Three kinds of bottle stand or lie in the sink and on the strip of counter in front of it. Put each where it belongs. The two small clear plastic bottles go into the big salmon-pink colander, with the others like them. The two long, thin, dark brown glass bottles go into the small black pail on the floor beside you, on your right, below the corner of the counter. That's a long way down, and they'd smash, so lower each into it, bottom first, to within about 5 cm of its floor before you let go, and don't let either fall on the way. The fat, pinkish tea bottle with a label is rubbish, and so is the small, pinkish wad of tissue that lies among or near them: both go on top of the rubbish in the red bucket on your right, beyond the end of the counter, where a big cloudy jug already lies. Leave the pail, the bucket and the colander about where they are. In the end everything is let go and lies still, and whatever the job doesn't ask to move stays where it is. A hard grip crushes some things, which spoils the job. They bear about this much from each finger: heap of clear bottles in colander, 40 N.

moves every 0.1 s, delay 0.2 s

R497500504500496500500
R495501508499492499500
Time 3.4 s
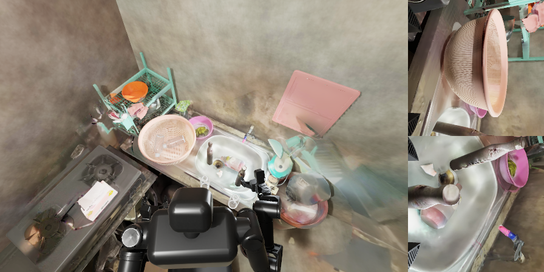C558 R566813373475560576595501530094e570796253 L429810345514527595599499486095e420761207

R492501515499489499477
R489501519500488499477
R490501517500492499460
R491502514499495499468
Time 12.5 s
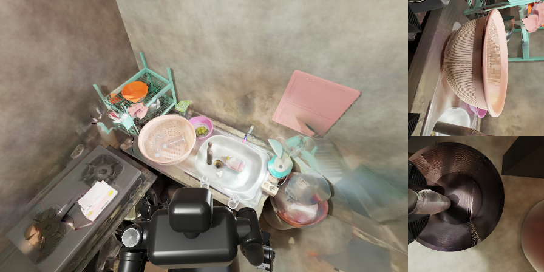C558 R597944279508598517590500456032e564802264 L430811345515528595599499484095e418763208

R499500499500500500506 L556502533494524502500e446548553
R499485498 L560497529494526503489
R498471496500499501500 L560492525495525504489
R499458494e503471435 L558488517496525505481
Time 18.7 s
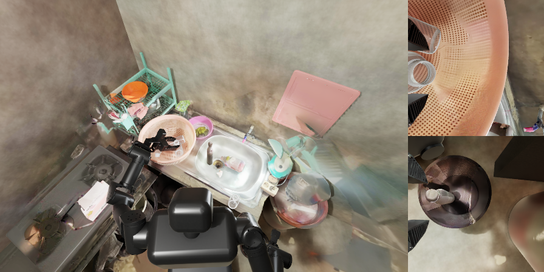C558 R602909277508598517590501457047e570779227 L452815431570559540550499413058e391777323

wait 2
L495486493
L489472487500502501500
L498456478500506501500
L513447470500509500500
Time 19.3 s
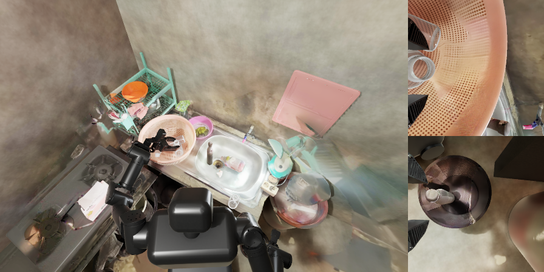C558 R602909277508598517590501457047e570779227 L452813430570560539550499413059e390776323

L529449465501512499500
L536457463501513500500
L544469458500515500500
L547477456500515500500
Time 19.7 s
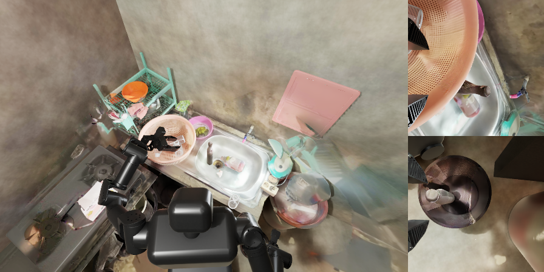C558 R602909277508598517590501457047e570779227 L459793416575560529537498407059e384771322

L549489453500514500506
L549495452501514500506
L548505450500513500508
L546511448500513499505
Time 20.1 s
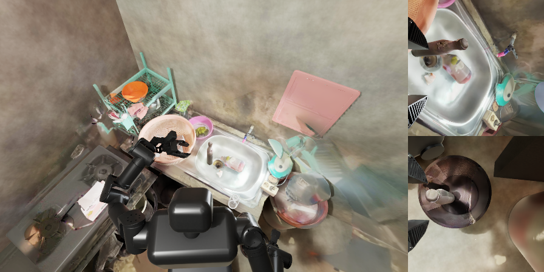C558 R602909277508598517590501457047e570779227 L476786401579560515520499402060e386770324

L544517447500513499506
L543519448500512500500e518520495
L542521447500511500505e520521495
L542522446499511499500
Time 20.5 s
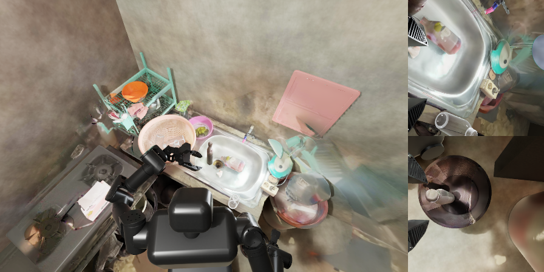C558 R602909277508598517590501457047e570779227 L498790379580560499499500400068e392776324

L541523447499511499500
L541522447500512499500
L539521449500511499500
L537519452499510500500
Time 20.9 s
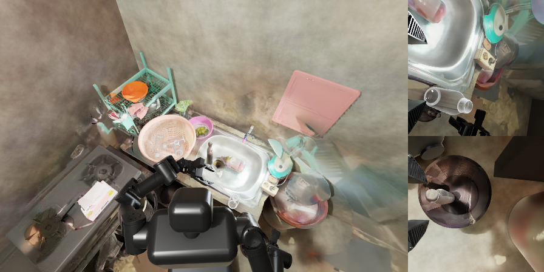C558 R602909277508598517590501457047e570779227 L514798361580559489486500401072e399783323

L530514461499509500500
L523510470499507500500
L511506486499503500500
L503502496
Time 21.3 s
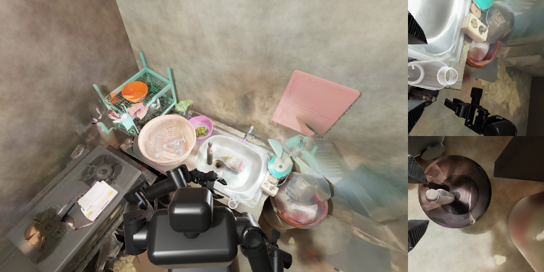C558 R602909277508598517590501457047e570779227 L531805341578558476471500404072e409787323

hold
hold
hold
L507503500502503505500
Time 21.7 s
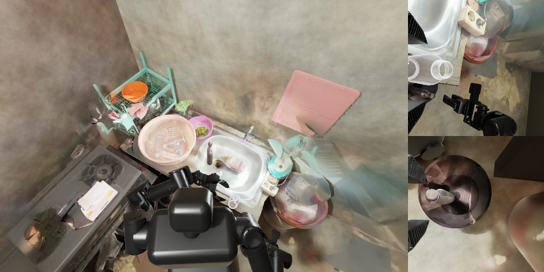C558 R602909277508598517590501457047e570779227 L533806338577558474469500405072e410788323

L514505499504506510500
L523511495505507510493
L527520494505506509493
L523523491502504506488
L518520492501502503491
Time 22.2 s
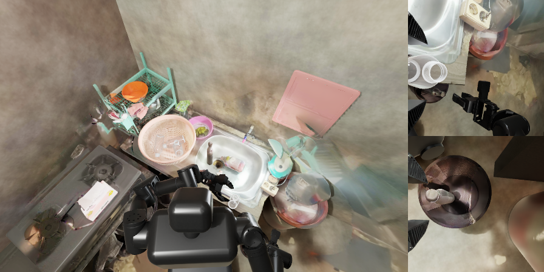C558 R602909277508598517590501457047e570779227 L538809338570566472463500407071e419784330

L509512496501500502463
L503505497500500501467
L501501500500500500476
L501501500500500500490e499496504
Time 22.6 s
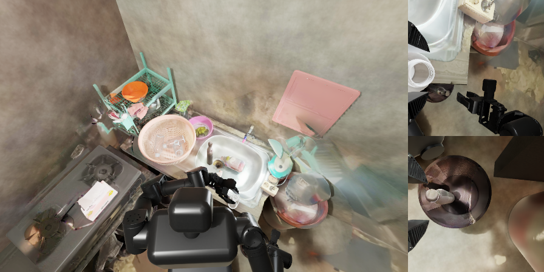C558 R602909277508598517590501457047e570779227 L546816335564571471460500409045e428783332

L500501500500500500491e498496504
L498501501500500500491
hold
hold
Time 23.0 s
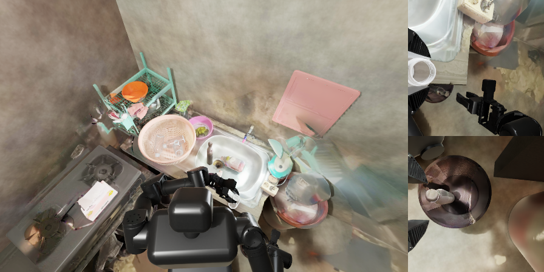C558 R602909277508598517590501457047e570779227 L546816335565571471459500409038e428782332

hold
hold
L497485502
L494469505500499501490
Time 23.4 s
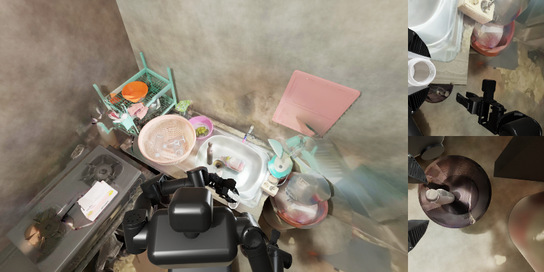C558 R602909277508598517590501457047e570779227 L546816335565571471460500408037e427782333

L486452516
L478444523501499500490
L469446533502497501490
L467448534503497500490
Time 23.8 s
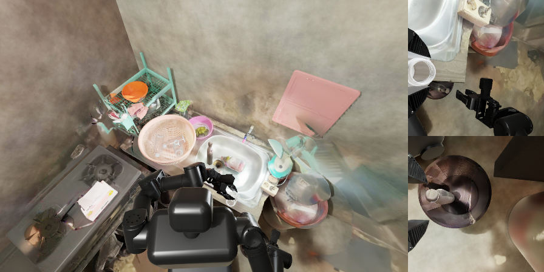C558 R602909277508598517590501457047e570779227 L541804338563572471461498408037e425777337

L463453536503496501490
L461455536502496501490e470462513
L459458537502496502490e467460510
L458459540504495502490
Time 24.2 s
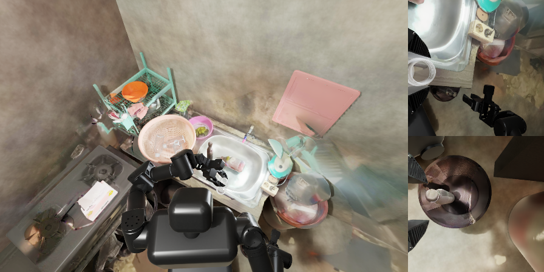C558 R602909277508598517590501457047e570779227 L525785351563574475465498406037e416765343

L457462538504495502490
L455465538503495503490
L452468538503495504490
L451470538503494504490
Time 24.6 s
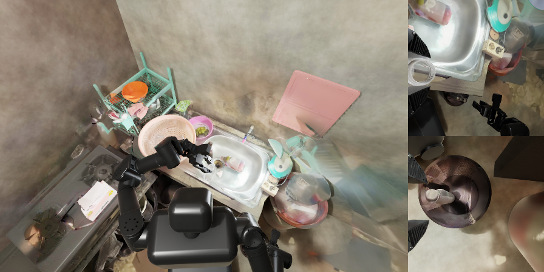C558 R602909277508598517590501457047e570779227 L506770366561577481471499404037e403750344

L449475538503493505490
L448478538503493505490
L447483537503493505490
L446487537503492505490
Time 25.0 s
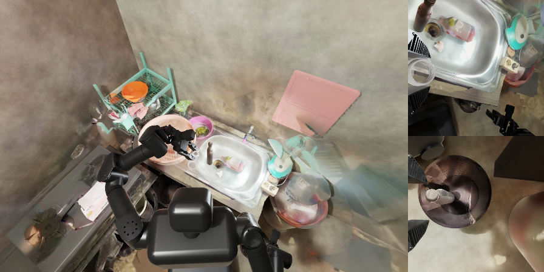C558 R602909277508598517590501457047e570779227 L485759381557582488479500402037e391738341

L445495537502491505490
L445500538502490505490
L448513537501489503490
L451521536500488500490
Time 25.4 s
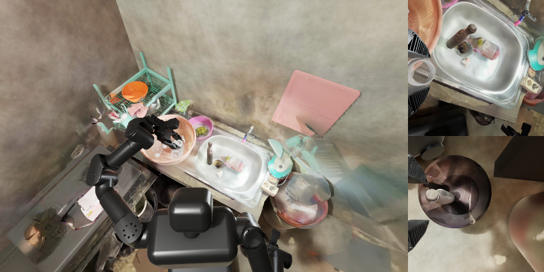C558 R602909277508598517590501457047e570779227 L465756394552585496489502401037e384732336

L460538533499488496490
L469549531499488494490
L481559524498489491490
L488562520499490489490
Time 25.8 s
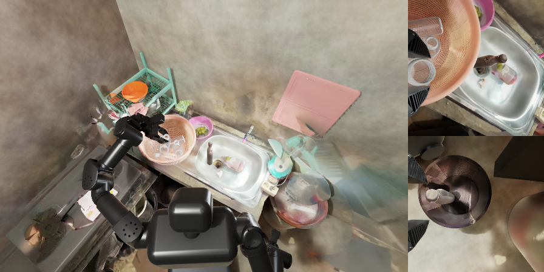C558 R602909277508598517590501457047e570779227 L442767410552585507508503400037e378737331

L493566514499491489490
L497567512499492489490
L501562508499494491490
L503556505499496493490
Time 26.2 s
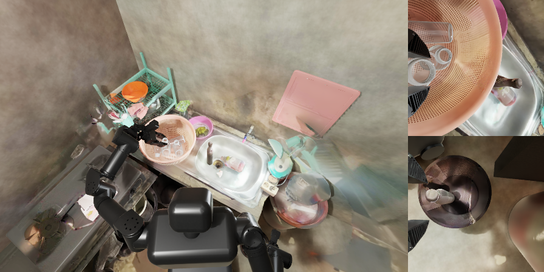C558 R602909277508598517590501457047e570779227 L438789418561578515522502402037e377749327

L504541502500498496490
L502531500
L503514500500500499523
L503506500500500499523
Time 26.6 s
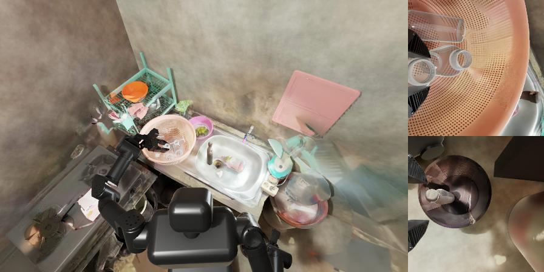C558 R602909277508598517590501457047e570779227 L437812421567572520529500404037e379760324

L503500501500500499518
L503500500500500499508
L503499500
L502499500
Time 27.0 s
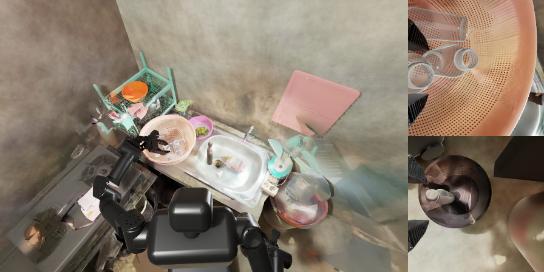C558 R602909277508598517590501457047e570779227 L437815421567571520529499404057e380761324

L502498500
L502498500
L502499500
hold
hold
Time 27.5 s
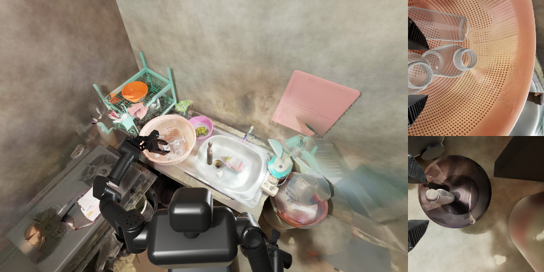C558 R602909277508598517590501457047e570778226 L438815421568571520529499404059e379761324

R490485499502499498500 L494486496
R481469498505499497500 L486472491501500499500
R471455497507498497500 L475457483502496497500
R468445499508497495500e489449466 L471450474502493496500
R464442503508496495500e494443470 L470450465502492496500
R460443504508495497500 L473452460503491495500
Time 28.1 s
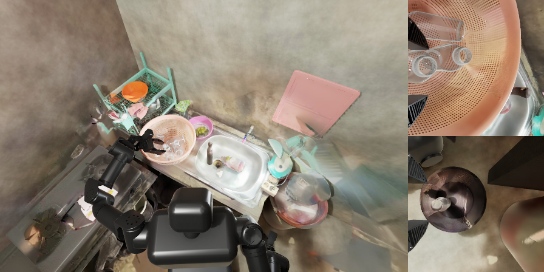C558 R594894277512596526591500459047e564767217 L431802415570568523532499405059e371756316

R460443513510494497500 L475457460503490495500
R462445516511494496500 L477462460502491495500
R463447524512494496500e505457494 L483471467502493497500
R463450528512493497500e516463499 L485479474502494498500
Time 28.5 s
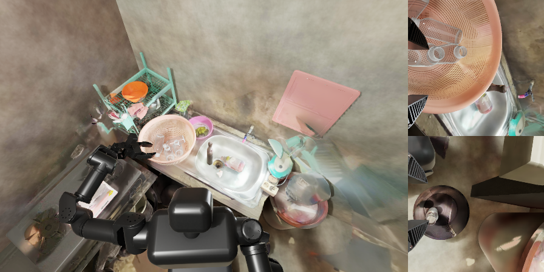C558 R579870281516590540594499466047e560746207 L421782400571560536546499411059e358744295

R463454536512491498500 L493491485501497499500
R466457541511492498500 L496501495
R469461550512491499500e526501507 L500503498
R471465554512491500500e534512510
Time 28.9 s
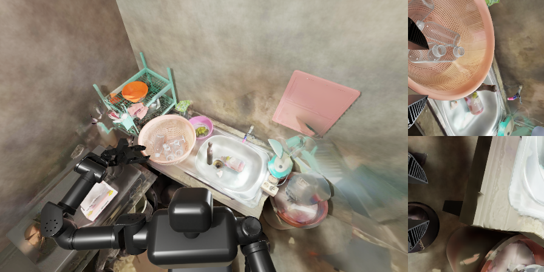C558 R565850294516581557597498476047e563734206 L417774391570557543552500414059e354730282

R472469558511490500506
R474472560511491500506
R477473564511491500507
R478475565510492500500
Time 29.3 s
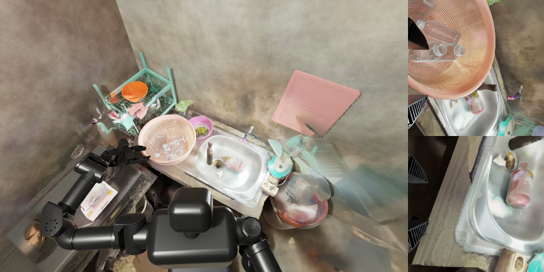C558 R554837315508571570599500488050e571741210 L417774391570557542552500414059e354730281

R479476567509492501500
R478477567508492501500e511567538
R481477569508493500500
R479477569507493500500
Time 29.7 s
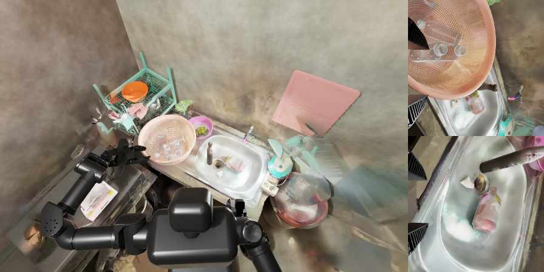C558 R544829340499563578600502500055e575763219 L416774391570557542552500414059e354730281

R479478566506494500500
R479477565505495501500
R478477564503496500500
R477476564503496500500
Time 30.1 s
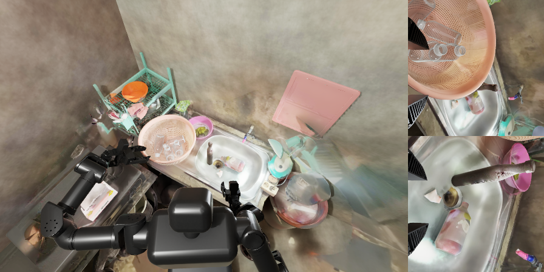C558 R535822366491558581600502510055e574789243 L416774391570557542552500414059e354730281

R473474563502496500500
R472474562501497499500
R469471558500497500500e474503585
R470473553498498499500e474494579
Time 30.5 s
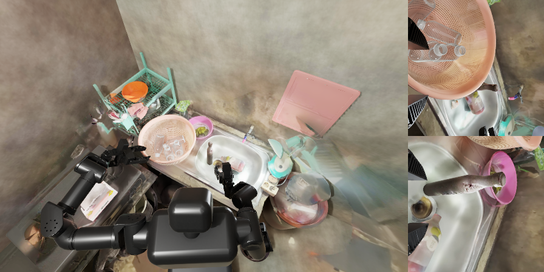C558 R525814391487557581599501515055e563803275 L416774391570557542552500414059e354730281

R477477543
R478480532499499500500
R488490516
R496495506
